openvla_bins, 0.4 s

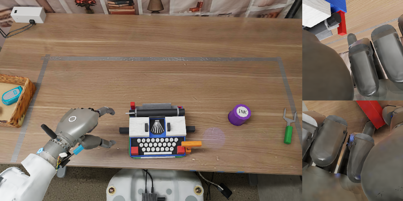R 636 148 778, 15 75 64, -94 30 -14, 17, tips -59 -150 228, -57 -175 229, -30 -138 134, -6 -138 134, 8 -149 123. L -132 89 671, 32 28 90, -10 -94 33, 78, tips -77 121 222, -78 216 222, -35 150 122, -17 156 123, 5 158 114. Camera 778, -1 -44 -90

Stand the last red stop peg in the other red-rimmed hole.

126 123 117 129 126 128 0 130 125 127 129 131 127 128 128 128 128 128 128 128 128 128 128 128 128 128 128 128 218 128 128 128 128 128 128 128 128 128 128 128 128 128 128 128
